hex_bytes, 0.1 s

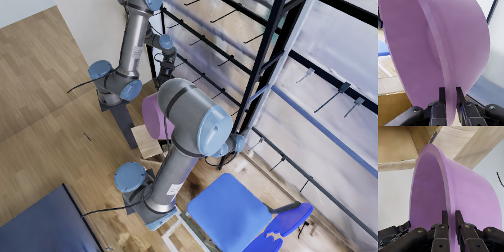R -24 1017 561, -81 40 42, -56 -34 -76, 10. L -171 1035 823, -19 18 -97, -95 -29 14, 14. Camera 1639, 0 86 50, 100 0 0

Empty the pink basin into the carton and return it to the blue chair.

8027EB7EF7EF7F7819FF48037F07FC7FB80A7E3FF6
